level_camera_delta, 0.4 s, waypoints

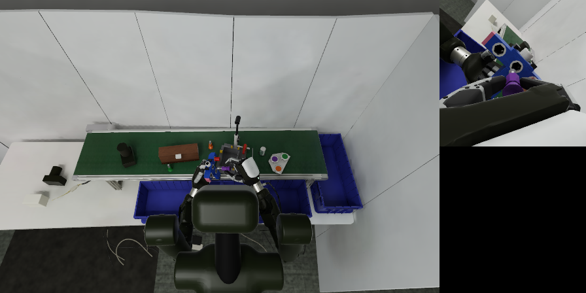R 3 994 467, -93 32 20, -8 -69 72, 17, tips -5 127 169, -7 164 174, -15 118 112, -34 121 109, -54 124 107. L -98 1024 491, 25 -97 -4, 23 2 97, 22, tips 5 130 166, 8 173 170, 20 125 109, 38 127 108, 58 129 106. Camera 1270, -2 86 51, 100 2 0

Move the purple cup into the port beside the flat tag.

R508527501499501500483i500500500l500500500 L501497498501499500478t500499500
